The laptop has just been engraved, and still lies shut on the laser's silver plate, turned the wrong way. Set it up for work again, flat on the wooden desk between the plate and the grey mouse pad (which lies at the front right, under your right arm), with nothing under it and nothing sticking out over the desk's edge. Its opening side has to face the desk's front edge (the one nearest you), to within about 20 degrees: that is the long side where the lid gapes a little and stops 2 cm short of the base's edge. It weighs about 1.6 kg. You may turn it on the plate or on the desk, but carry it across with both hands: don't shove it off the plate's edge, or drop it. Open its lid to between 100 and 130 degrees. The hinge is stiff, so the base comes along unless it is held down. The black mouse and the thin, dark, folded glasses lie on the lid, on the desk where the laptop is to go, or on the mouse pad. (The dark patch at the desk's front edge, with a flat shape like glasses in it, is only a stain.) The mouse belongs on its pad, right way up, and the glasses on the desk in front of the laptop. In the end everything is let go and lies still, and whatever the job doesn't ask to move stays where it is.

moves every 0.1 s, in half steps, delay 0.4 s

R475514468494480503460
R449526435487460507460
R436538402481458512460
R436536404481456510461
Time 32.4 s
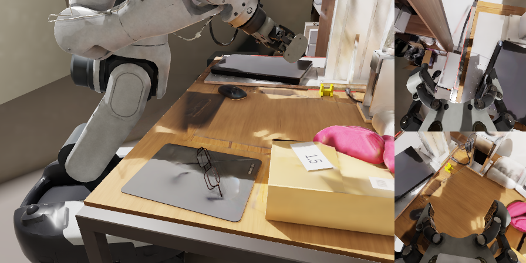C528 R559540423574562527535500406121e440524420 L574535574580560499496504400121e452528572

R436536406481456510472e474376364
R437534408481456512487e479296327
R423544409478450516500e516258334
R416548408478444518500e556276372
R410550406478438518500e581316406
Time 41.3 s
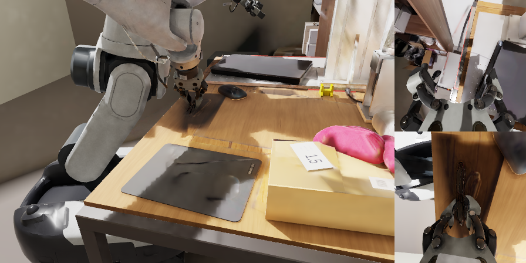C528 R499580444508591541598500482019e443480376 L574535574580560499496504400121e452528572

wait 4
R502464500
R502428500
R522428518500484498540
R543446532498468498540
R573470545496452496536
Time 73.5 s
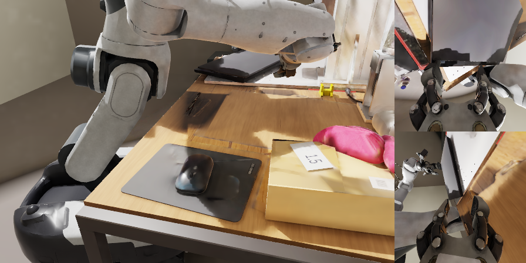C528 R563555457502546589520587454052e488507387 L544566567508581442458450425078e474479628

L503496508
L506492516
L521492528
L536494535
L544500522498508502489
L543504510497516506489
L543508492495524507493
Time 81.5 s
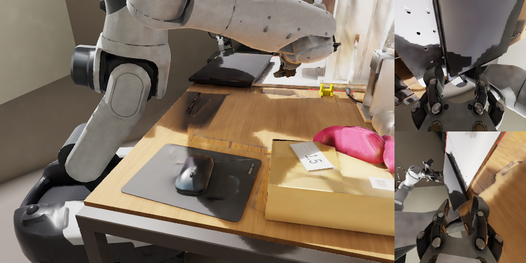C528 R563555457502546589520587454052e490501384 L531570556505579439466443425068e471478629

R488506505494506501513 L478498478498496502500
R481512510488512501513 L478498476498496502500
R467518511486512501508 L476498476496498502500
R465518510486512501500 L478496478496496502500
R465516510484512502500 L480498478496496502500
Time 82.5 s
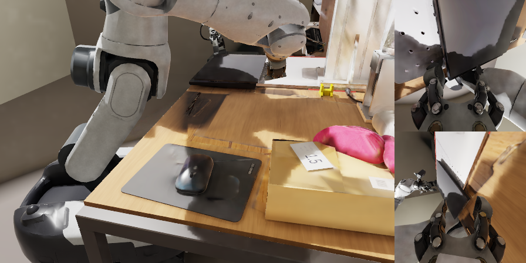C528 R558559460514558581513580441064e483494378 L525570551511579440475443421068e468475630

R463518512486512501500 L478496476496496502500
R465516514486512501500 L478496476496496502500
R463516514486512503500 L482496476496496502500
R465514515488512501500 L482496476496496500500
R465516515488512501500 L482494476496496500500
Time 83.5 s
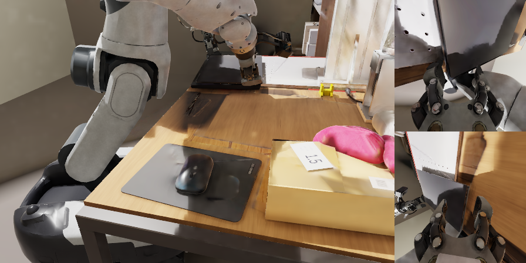C528 R545567465532576557494561421064e477488374 L518571545516579441484443419068e465475631

L497494488
L497494488
L497494488
L497494488
L499494488
L499494490
L501496492
L501496494
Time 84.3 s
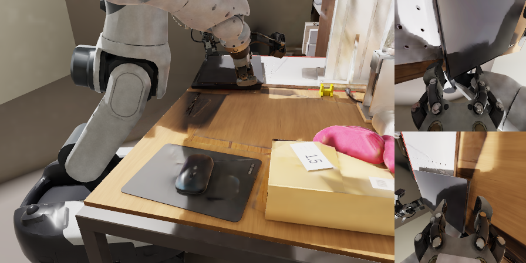C528 R543567467532577555492560420064e477490374 L517571545516579441485443419068e465475631

L502498496
L502498496
L504498496
L504498496
L504498498
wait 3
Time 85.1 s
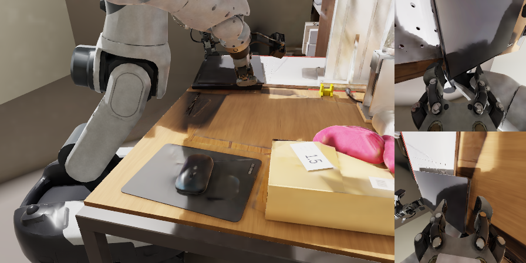C528 R543567467532577555492560420064e477490374 L517570544516579440485442420068e465475631

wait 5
R505512512500496498500 L502498500500496500500
R508524523500492498500 L500500502500494500500
R507522527
R507514525
R504506518
R503500514
R505498510 L496500502500498500500
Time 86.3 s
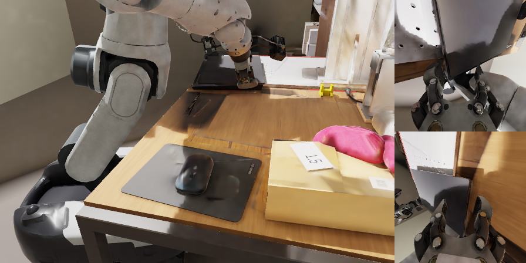C528 R543570469531577555495559420064e478493376 L517570543517578440486442420068e465475631

R507498509500496498500 L494500503500496500500
R509498511500494498500 L490502501500494502500
R514496515502492498500 L486502499500492504500
R516492519502490498500 L482504498500492504500
R518490520504490496500 L480504498498492504500
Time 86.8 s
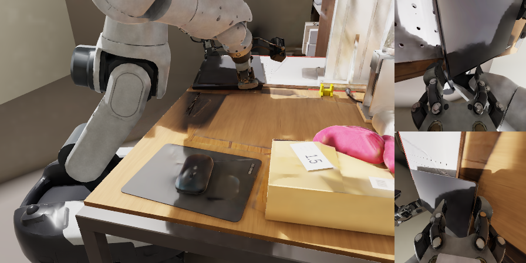C528 R544572473530577556496559420064e479498379 L517570543518578440487441420068e464474631

R518490522504490496500 L480504498498492504500
R516490522504490498500 L478504498498490504500
R516488522504490496500 L478504496500490504500
R515488525504488496500 L476504496500492504500
R515490525504488498500 L477504494498492504500
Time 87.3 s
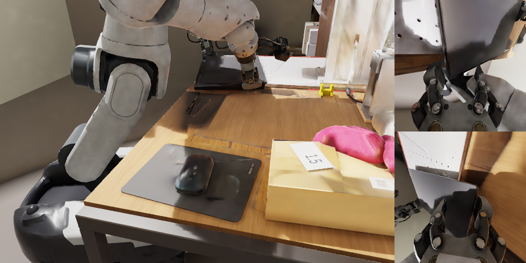C528 R547572474527578557502558419066e482500381 L515570543522578441494441420068e463473631

R515490525504488498500 L477504494498492504500
R513490525504488496500 L477504492498492504500
R511488525506488495500 L477504492498490504500
R509490525506488497500 L477504492498490504500
R509490525504488498500 L475504490498492504500
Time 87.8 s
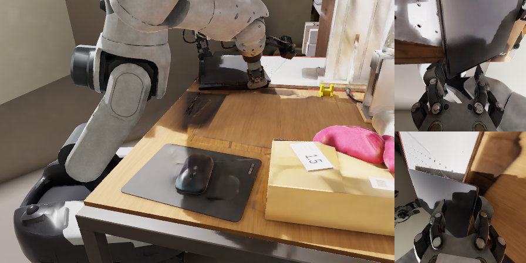C528 R550572476522578558509558419066e485502383 L512570542526578443501440420068e461472631

R507490525504488498500 L475504488499492506500
R506490523504488498500 L479502488498492504500
R506492523504488498500 L479502486496492504500
R507492525504486498500 L476502484496492504500
R500500500500500500500 L500500500500500500500
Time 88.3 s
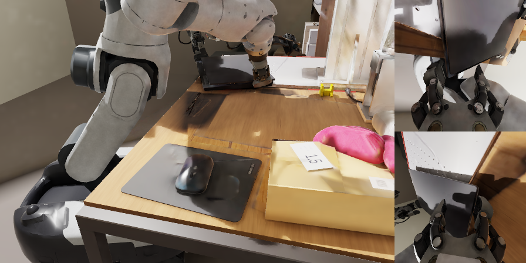C528 R554572479519577560517558420066e489504385 L509570541530578445510440421068e460472632

R500500500500500500500 L500500500500500500500
R494502501 L509500505
L500502504
L498504504
L498504504
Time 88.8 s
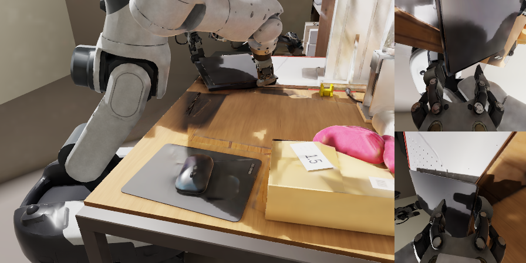C528 R556572481517577561522558421066e492505387 L506570539531578445514439422068e460472631

R503494490 L497510506500504502500
R506488477 L495516511500510502500
R509486467 L497514506502508502500
R509486465 L502508502
R509488471506498501494 L502504496
R512492475512498503494 L500504496
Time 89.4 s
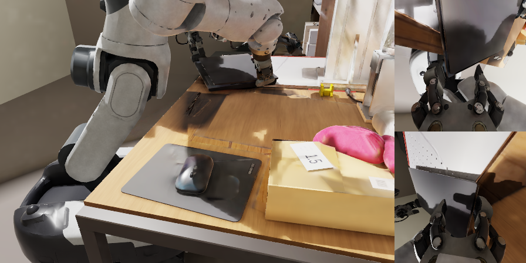C528 R555572480515577562523558422065e492504387 L507570540531577444513438422068e460472631

R514500475513498505489 L497504494502498500500
R510502481511498505492 L495502490500496500500
R513502485513498505495 L490502485498496502500
R513498489514498503500 L488500481498494502500
R515500486512498503500 L488498479498494502500
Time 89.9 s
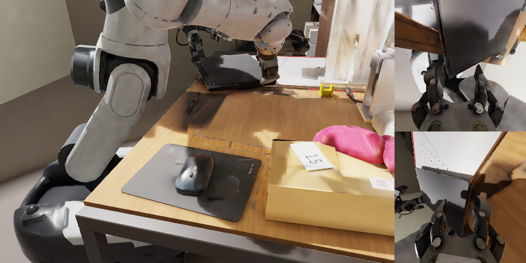C528 R557568474513573567524563427058e491501384 L506571539529578444512439421067e460474631

R513498489513498505500 L488498477496496502500
R515498488515498505500 L490498479496496500500
R515498488514498503500 L492498481498494500500
R515500488512498503500 L490498479498494500495
R515498490514496503500 L490498479496496500495
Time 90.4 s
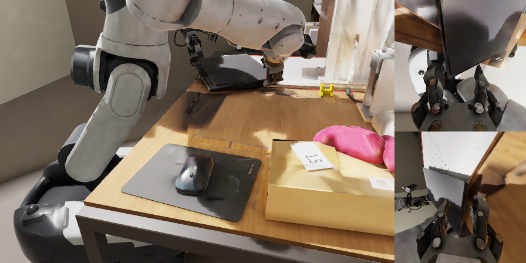C528 R559568471508565576524573435052e491502385 L505572537532578446516440422068e460476631

R515496490515496505500 L492498481496496502500
R515496488513498505500 L494498482498494502500
R515496490514498503500 L494496479498494500500
R515498490514498503500 L492496479496496500500
R511500493508500503500 L494496480496496500500
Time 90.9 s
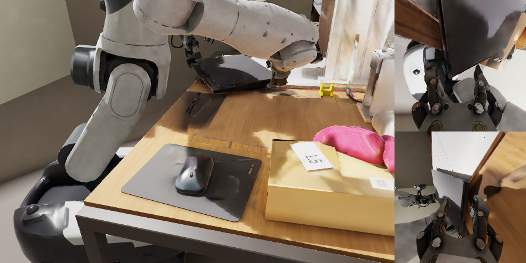C528 R561568469502555584524581446052e493504388 L503572533534578447521439423065e460479630

R508498497 L496498482498494500500
R504496500 L496496478498494500500
R504496500 L494496479496494500500
R504496500 L494496480496494500500
L496498480498494500500
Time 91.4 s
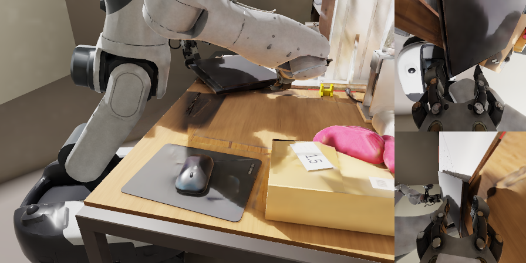C528 R564568467499546589522587455052e496507391 L501572530535578448525439425065e460482629

L496498480498494500500
L496496478496494500500
L496496480498494498500
L496496480498494498500
L497496486
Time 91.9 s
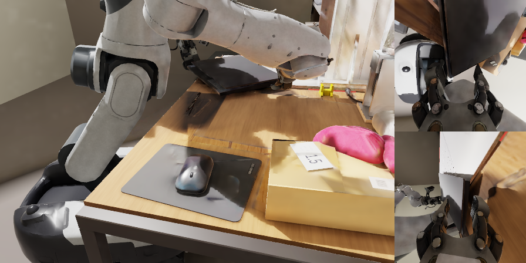C528 R564568467499546589522587455052e496507391 L500573527538578450530439427064e459486627

L499496494
L502498498
L502498498
L502498498
L502498498
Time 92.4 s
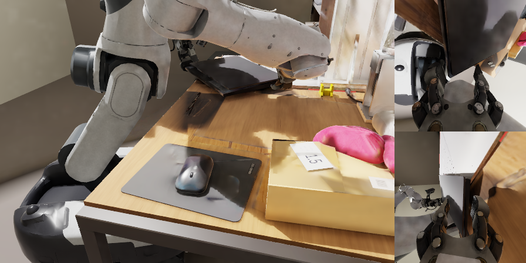C528 R564567467499546589522587455052e496507391 L499573523540577451534438429064e458490625

L502498498
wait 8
L495494515
L489488529
L498490542494502499488
L505500550490502499488
L522508556487502495493
L527508554483504494500
L532512557483504494500
L534512557483502496500
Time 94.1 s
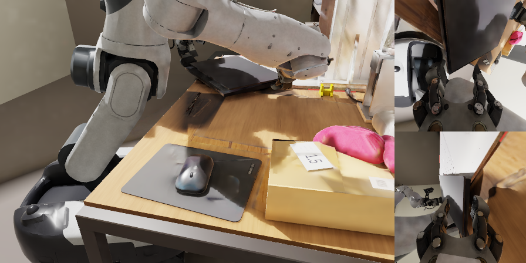C528 R564567467499546589522587455052e496507391 L499568526542572445531431434056e458484628

L534512555483502496500
L533510553483502494500
L518514540494500497500
L504516524
L497510510
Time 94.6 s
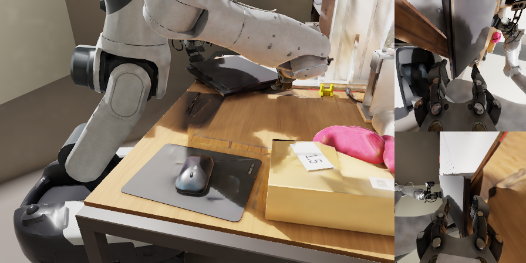C528 R564567467499546589522587455052e496507391 L506566534544557431525418448053e458475631

L497510510
L497512510
L497510508
L497508506
L498504504
L498504504
hold
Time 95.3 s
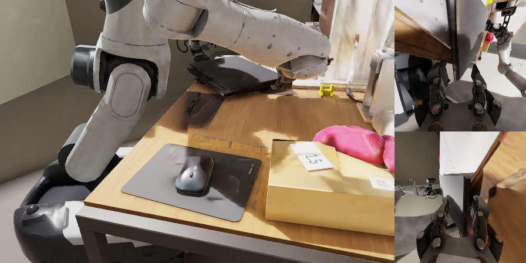C528 R564567467499546589522587455052e496507391 L511567540545549426521413455053e458475631

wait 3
R484516506500504500500 L507508487500502500500
R471530511500508498500 L514516475
R467538511 L515516472
R477532510 L510518481
R489520513 L509514485
R487514515 L508508483
R488510517 L508502483
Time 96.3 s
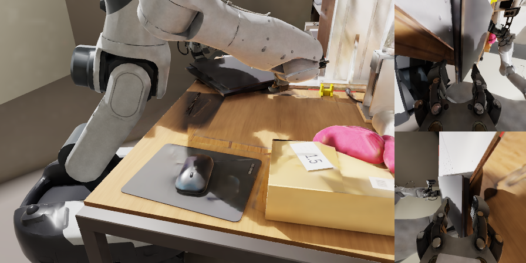C528 R562570468503546589522586455052e494507390 L511570538544551426522414454053e459478630

R486508519 L508500483
R486504518 L508498483
R487504515 L509498485
R489506511 L507496487
R491506509 L507496489
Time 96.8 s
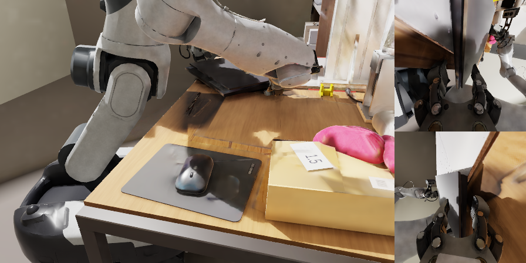C528 R560573471503546589521586454052e493509391 L513573534544551426522414454053e460482629

R492504505 L505496493
R492504503 L504496496
R494504503500500502493 L504496498498502500493
R494506501498500502493 L504496498498502500493
R494504501500500502486 L504498498500500498486
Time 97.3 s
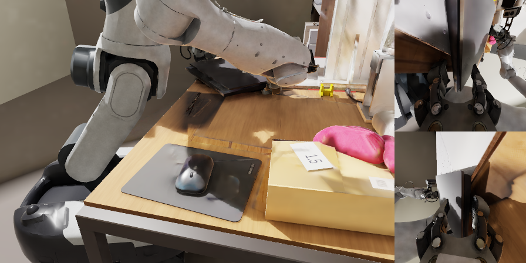C528 R559574474503546589521586454052e492509391 L514573532544551426522414454053e460484628

R494502503500498500486 L500500498500500500486
R494500505500498500486 L500498496498500500486
R497496506502498500486 L501494494498500500486
R499494508502500500486 L501492492498500498486
R499494508502500500493 L501492494498500498493
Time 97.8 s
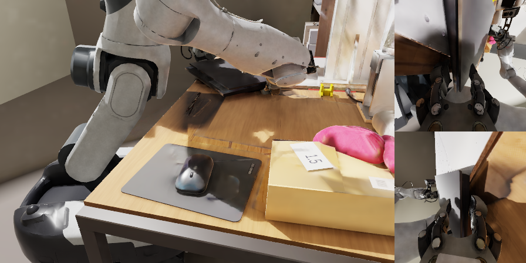C528 R559574473503547588520586454041e492509391 L515573532544551426521414453040e461484628

R499494508502498500493 L501492494498500500493
R499490508502498500493 L501488494498500500493
R499484508 L501484494
R499474508 L503474494
R499464508 L503464494
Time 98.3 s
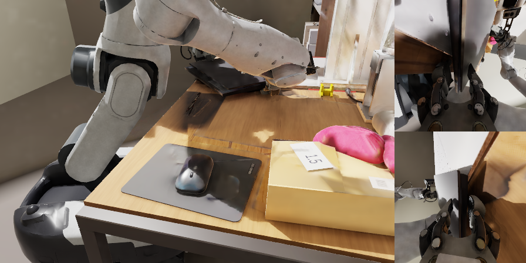C528 R558575473503547588521586453035e492509391 L514574532544552426522415453035e460484628

R501458508 L505458493
R501456508 L507456493
R503460508 L507462491
R501468508 L507468491
R501478508 L505478493
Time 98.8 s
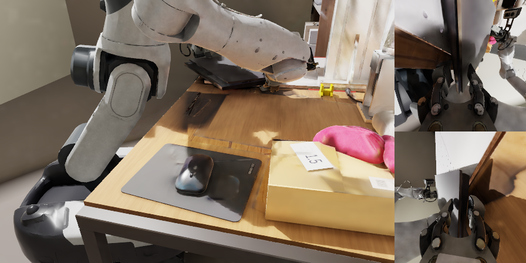C528 R558571473502548588520586453034e491507389 L514570533543552427523415453034e460481629

R501484508 L507484493
R501488508 L507488493
R501490508504500500490 L507488493
R501490508 L505490493
R501490508 L505490493
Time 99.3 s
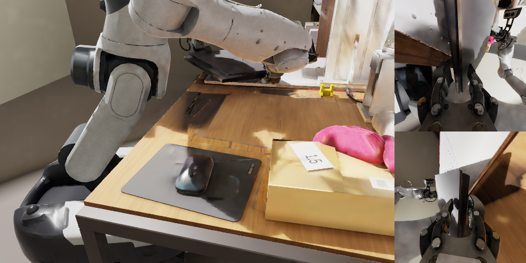C528 R558566473503548588521586453034e491505387 L514565532543552427523415453034e459477630

R501490508 L507490493
R501490508 L507490493
R501490508 L505490493
R501490508 L505490493
R503490508 L505490493
R503490508 L507490493
R501490508 L505490493
R502490502 L509490489498502496490
R500490496502502500490 L509490485
R498492480502506500490 L513490473498506498490
R497494466502508500490 L516492462498510498490
R495494448502510500490 L525492449496514498490
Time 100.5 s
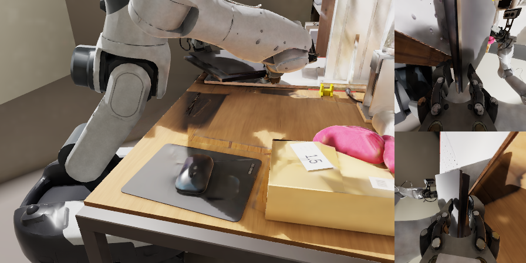C528 R558566473503548588520586453033e491505387 L514565533543552427523415453034e459477630

R494492436502514500490 L528490441496516498490
R493494426502516500490 L531488433496516496490
R490494423502516500490 L533488428498516496490
R488496421502516500490 L535488426498518496490
R488496421502516500490 L535488426496518496490
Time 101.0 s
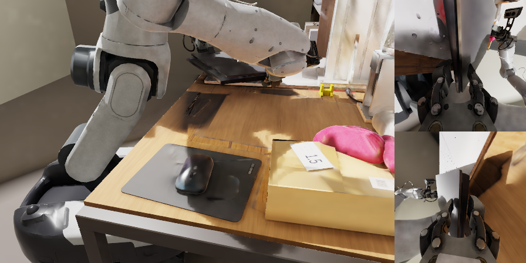C528 R557566463509547588517586452033e487501383 L517565526538552424520415451034e463483628

R488496421500516500490 L535488424496518498490
R488498421500516500490e474462480 L534488422496518498490
R486496421500516500490e478464484 L536486422496518496490
R486498423500516500490 L534488422496518496490e545548447
R484502423500514500490 L532490420496518498490e546546441
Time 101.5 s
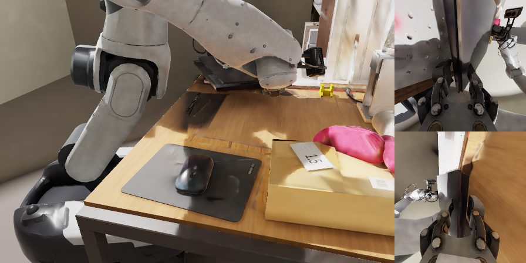C528 R555565443522546586510586451033e479490375 L524565510526552419512415449034e471495621

R486504423500514500490 L532492418496518498490
R486506423500516500490 L532496416496518498490
R484508423500516500490 L532498416496518498490
R483510425500514502490 L530502417496518498490
R485510427500514500490 L530502417496518498490
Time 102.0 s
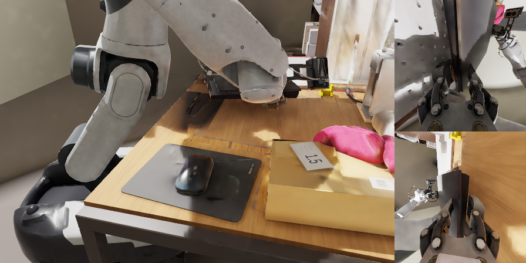C528 R553565422535546581503586450032e475481371 L532566494514552416504415448034e483505609

R487510431500514500490 L528504419498516498490
R488512437500514500490 L524506421498516500490
R489512451500510500490 L520508434498514500490
R490512463500508500490 L515510444498512500490e521508432
R494512479 L508510461498508498490e509510449
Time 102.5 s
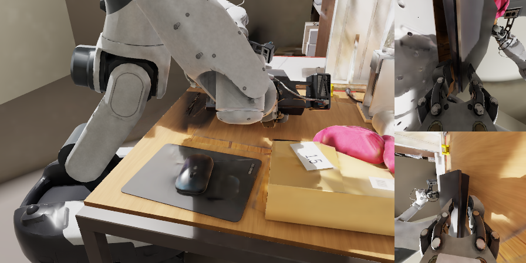C528 R550568402547546575495587450032e474477370 L541569476501552414496414448034e497510592

R497512488502502498490e483530508 L503508470
R500512498e481534508 L498508480
R498516502 L496506484
R496516504 L493504487
R496516504 L490504485
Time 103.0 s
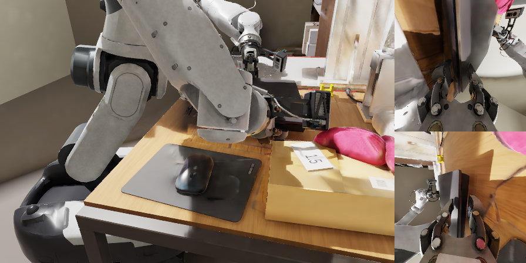C528 R548571391553547571490586450032e473479371 L545573465494552415491415449034e504512577

R494514505 L490500485
R492512505 L490498485
R491512507 L489498487
R491512507 L489498487
R491512507 L489498487
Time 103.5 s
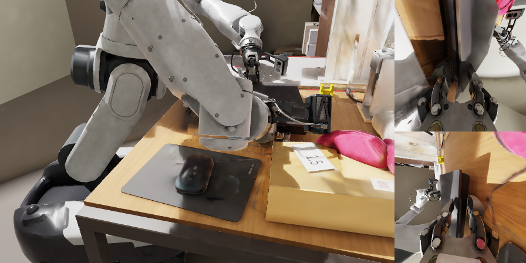C528 R549572390554545571492587451031e471484372 L546575465494552415491415449034e504513575

R491512507 L489498487
R491512507 L489498487
R491512507 L489498487
R491512507 L489498487
R491512507 L489498487
R491512507 L489498487
R491512507 L489498487
R491512507 L489498487
R493508507493506507514 L489500489500502502514
R493506507483512508500 L489504491504502500500
R483506508483510510506 L491502495506502499500
R486504505485508508500 L492502501508502501493
R494502503486508505504 L494500503508502501495
R498500502488510505500 L496498502508502499500
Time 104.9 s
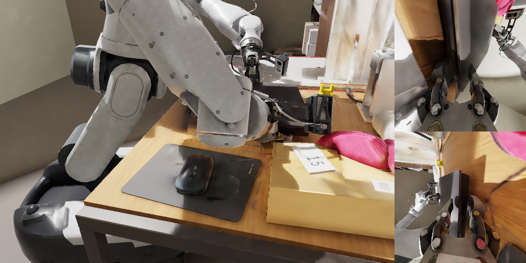C528 R550573390558548566489585448039e472481371 L546575464494552415491415449042e504512575

R500498498490504503508 L498496502508502499500
R500496498490498503505 L500496504508500499500
R501498492488498503506 L500498504508500497506
R503498492488498503500 L501498506508500497506
R499500490488498503500 L501498506508500499500
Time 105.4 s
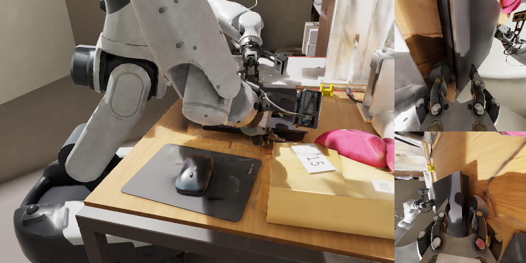C528 R548574391561558554478578441050e477467369 L545576465493558419490419443044e505511575

R496504484488498503500 L503502508508500499500
R494476482492498503493 L503476512
R496446482496500500493 L504448516
R479440486496506500486 L495440509505508489493
R459448494500516502486 L484454504510516479493
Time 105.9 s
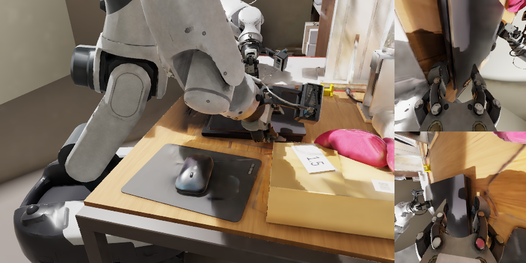C528 R548574390560563550476573436057e480462369 L545575466494563423489423438051e506510576

R427474511506532503486 L465482491515524468486e512488503
R410494523510544501490e478482498 L458504484518530462486e513490491
R393506537516548500494e463506490 L449512477520534462486
R401502538518550498500 L451512477520534460486
R399506536518550498500 L452514479520534458486
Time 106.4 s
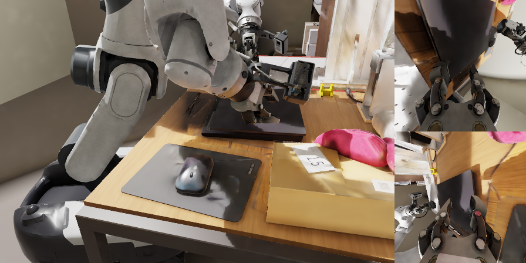C528 R543563389566562543470574440038e488448372 L543563466496567426474428436042e510506580

R397508536516550498500 L454514478520532458486
R420516544516550500500 L453512476520532458488
R445522552518550500500 L453512476518534458490
R479526556518544498500 L454512478520534460493
R498530559516542498500 L458514480520534458500
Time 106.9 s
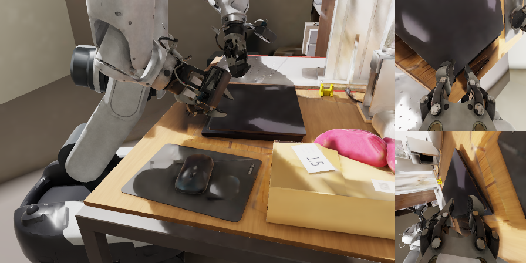C528 R521562396580556521452581466031e483449371 L533564460502578437436452439020e514502576

R510516535508524497500 L463514475520534458500e514478434
R508504519504506496500 L470518477520532458500e507480429
R506500497 L481520472518530458500
R506500497 L489524471518532458500
R506500495 L499528470518530458500
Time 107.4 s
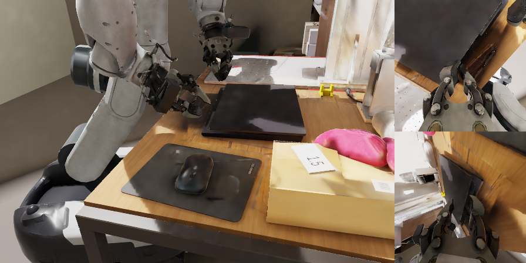C528 R509568407583555492444583500031e473468369 L521565452515583447409491459000e521495563

R506498497 L501528470518530458500
R504498498 L504518483512516475500e484504463
L508508497505504491500e492514497
L509508507
L509506507
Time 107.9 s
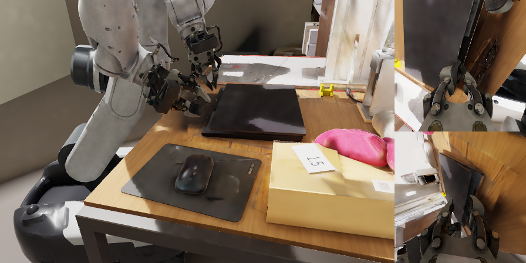C528 R510568409583554490446584504031e472471369 L515570443533582453406534493000e522489542

L509506505
L509504505
L507504505
L504502504
hold
hold
